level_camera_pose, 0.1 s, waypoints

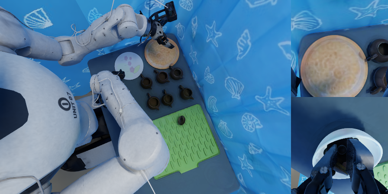R -116 763 134, 14 99 -4, 99 -14 -3, 12. L 126 609 420, 80 57 16, 21 -2 -98, 120. Camera 821, 1 98 18, 100 -1 0
R471691283514599496599486497012 L531652355580557516521498402120

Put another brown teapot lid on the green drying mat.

R472685285514599496599486497000
